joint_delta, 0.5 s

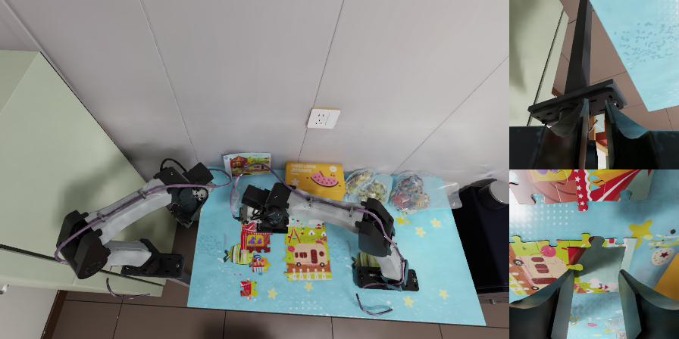R joints 69 124 105 -68 0 -22, 151 -34 79, 2 4 -100, 100 2 2, 44. L joints -40 76 56 -71 0 -12, 127 284 116, 0 0 -100, -47 -88 0, 16. Camera -126 46 1001, 47 2 -88, 6 -100 1

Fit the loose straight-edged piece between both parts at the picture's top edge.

R467554531517502439456 L500500500500500500499
